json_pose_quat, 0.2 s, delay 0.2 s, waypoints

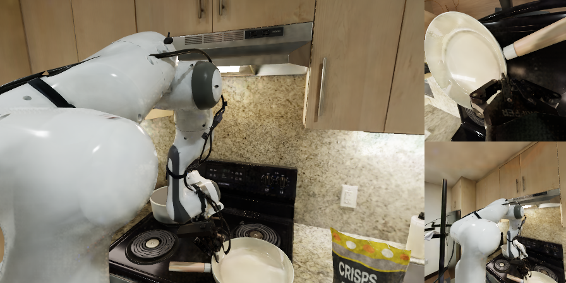R 535 97 31, 4 -33 -94, -17 93 -33, 9. Camera -89 -262 640, 84 50 -21, 51 -86 0
{"arm": {"position": [0.535, 0.097, 0.031], "rotation": [0.006, -0.090, 0.982, -0.168], "gripper": 0.009}}

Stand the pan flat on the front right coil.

{"arm": {"position": [0.542, 0.097, 0.030], "rotation": [0.013, -0.087, 0.980, -0.178], "gripper": 0.000}}
